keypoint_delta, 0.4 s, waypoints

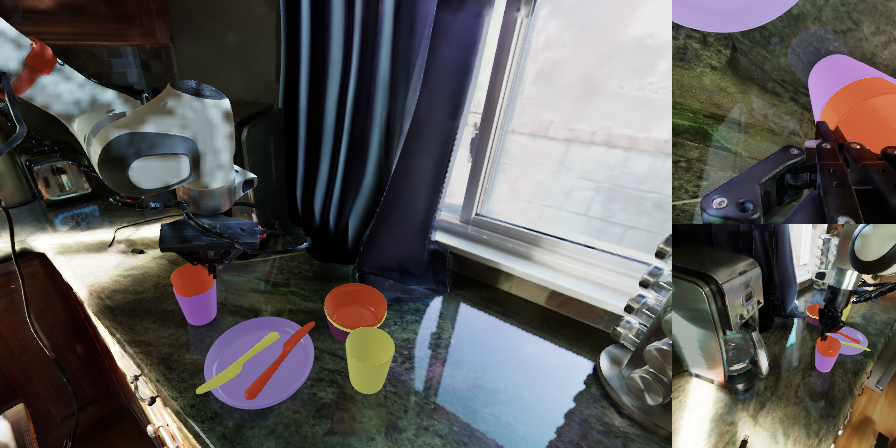R -232 384 518, -16 97 17, -96 -11 -26, 3. Camera 493, 1 47 88, 100 -2 0

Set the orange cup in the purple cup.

R498505503494499500503500502
